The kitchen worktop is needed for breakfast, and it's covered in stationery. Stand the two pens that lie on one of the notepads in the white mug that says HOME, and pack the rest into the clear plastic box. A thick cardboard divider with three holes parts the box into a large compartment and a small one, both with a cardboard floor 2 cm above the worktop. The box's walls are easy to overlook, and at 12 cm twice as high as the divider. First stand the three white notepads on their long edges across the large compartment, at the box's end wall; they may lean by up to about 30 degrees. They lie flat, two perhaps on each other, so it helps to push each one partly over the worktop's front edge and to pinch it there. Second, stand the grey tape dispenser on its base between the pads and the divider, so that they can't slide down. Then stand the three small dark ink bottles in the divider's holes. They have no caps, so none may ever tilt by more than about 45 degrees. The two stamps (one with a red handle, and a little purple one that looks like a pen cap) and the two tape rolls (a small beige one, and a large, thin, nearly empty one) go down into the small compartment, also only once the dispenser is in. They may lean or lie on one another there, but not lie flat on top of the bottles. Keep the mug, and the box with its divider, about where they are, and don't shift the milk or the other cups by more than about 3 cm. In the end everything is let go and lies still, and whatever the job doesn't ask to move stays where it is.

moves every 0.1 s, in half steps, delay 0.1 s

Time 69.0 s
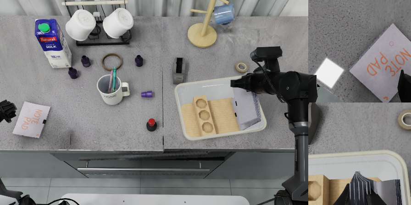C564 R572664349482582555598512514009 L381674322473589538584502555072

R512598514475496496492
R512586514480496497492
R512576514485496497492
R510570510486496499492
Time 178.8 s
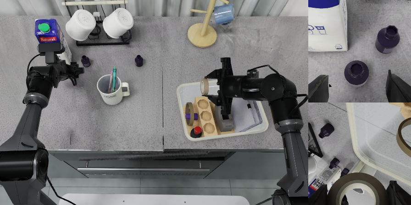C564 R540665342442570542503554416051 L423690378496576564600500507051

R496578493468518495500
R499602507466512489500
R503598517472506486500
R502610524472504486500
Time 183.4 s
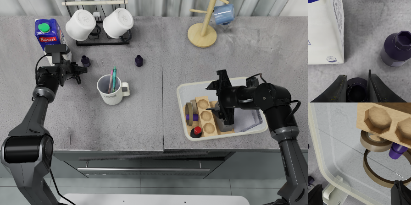C564 R544674337453580538519551416060 L422701386496576565600500507017

R552478491528474464500
R552478491528474464500
R551476492528476464500
R552474494527476462500
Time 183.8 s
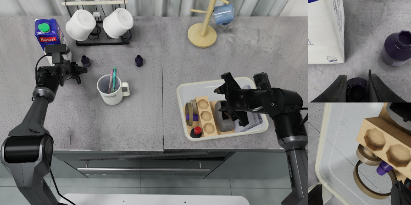C564 R552670334463581544545558432060 L422701386495576565600500507017

R552474494525478463500
R554474495524478461500
R555470497526478460500
R557470496525478459500
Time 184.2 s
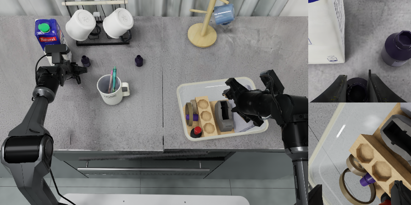C564 R559666332471582550565555447060 L422701386495576565600500507017

R556470494524478457500
R558472493521480456500
R559476490519480455500
R562480488518480454500
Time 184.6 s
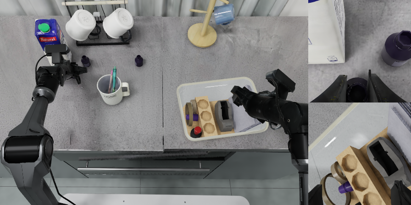C564 R566662329481581556582544464060 L422701386495576565600500507017

R563482485515480453500
R562488484512482452500
R560492485509484454500
R546496492506490465500
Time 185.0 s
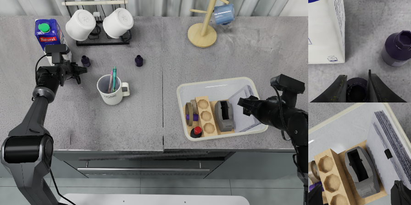C564 R573659324490580559593528478060 L422701386495576565600500507017

R543500494504492470500
R539502496504496475500
R537502497503496477500
R535500501504498479500
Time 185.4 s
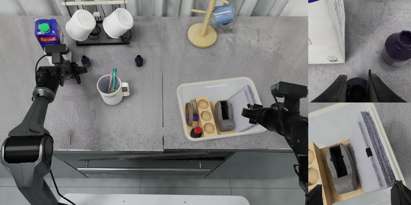C564 R578659320498580560598512487060 L422701386495576565600500507017

R531498506505500484500
R531500506503500485500
R531500506503502485500
R531502506503502485500
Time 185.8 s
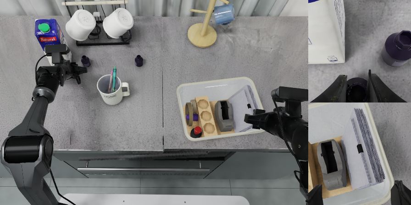C564 R580659318502580560599505490060 L422701386495576565600500507017

R529502507504502486500
R525500511503504489500
R522498515504504491500
R520496519503504494500
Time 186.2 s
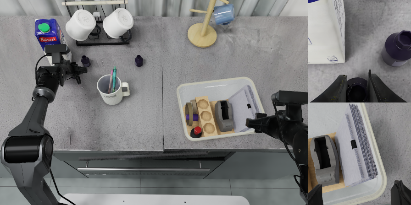C564 R582660316504580560600501492060 L422701386495576565600500507017

R517496518504504495500
R517496518504504495500
R517496518504506495500
R515496519504504495500
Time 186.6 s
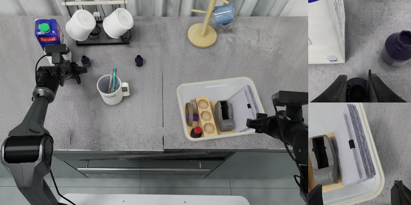C564 R582660316505580560600500492060 L422701386495576565600500507017

R512498516
R507498512
R502498508
R502498503
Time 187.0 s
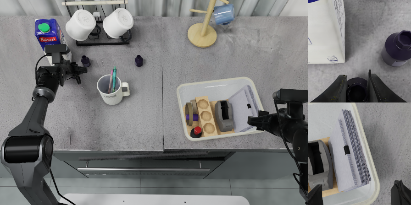C564 R584660318507579561600498490060 L422701386495576565600500507017

hold
hold
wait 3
L503470494
L508440486497502499490
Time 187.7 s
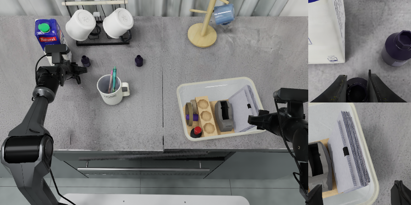C564 R584659318508579561599498490060 L422701385495576564600500507017

L536406494504508500490
L564372508518514499490
L587350516530520500490
L596348513533520498490
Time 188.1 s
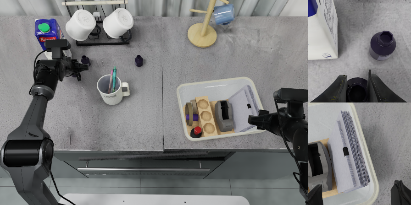C564 R584659318508579561599498490060 L427692383497578562600501504017

L600354503530522497490
L604358497530522497490
L596380492528522496490
L590400489525520495490
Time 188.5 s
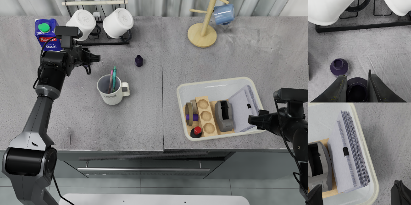C564 R584659318508579561599498490060 L443673383506571570600500492017

L583414488522518494490
L563430494518514495490
L567438492518514495490
L576442488518516495490
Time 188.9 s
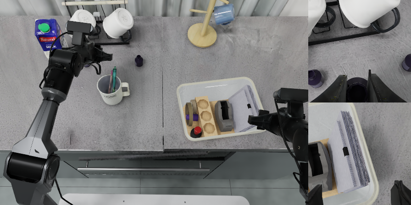C564 R584659318508579561599498490060 L455666380513568572598500483017

L589442482518520495490
L571446488515516494490
L570452486515516494490
L574460481513518495490
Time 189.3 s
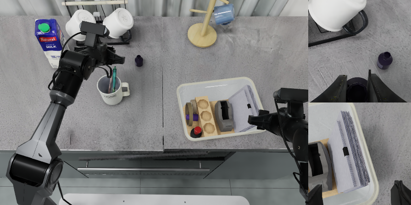C564 R584659318508579561599498490060 L466663377519567572596500474017

L586464477513520495490
L571466483512516493490
L572472481510516494490
L574478477509518495490
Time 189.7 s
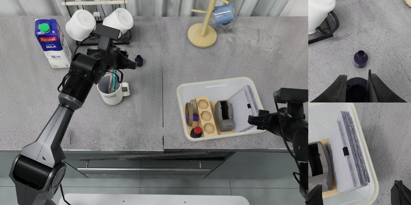C564 R584659318508579561599498490060 L477662372526567570594500465017

L585482471509520495490
L568482478509516495490
L570484477509516495490
L573486475508516493490
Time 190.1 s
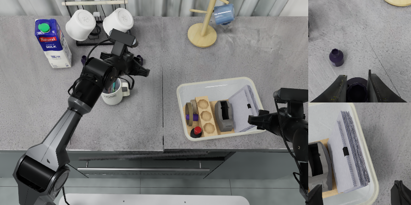C564 R584659318508579561599498490060 L488663367532568566590500456017

L584488469506520494490
L570488477506516494490
L571488479506516494490
L577488478506516494490
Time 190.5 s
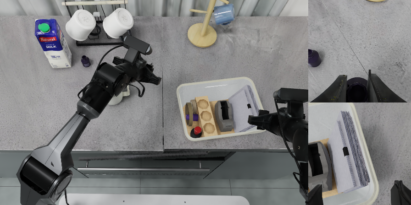C564 R584659318508579561599498490060 L498664361538569562586500448017

L590488473508520493490
L574484481508516493490
L574480481509516492490
L581478480509516491490
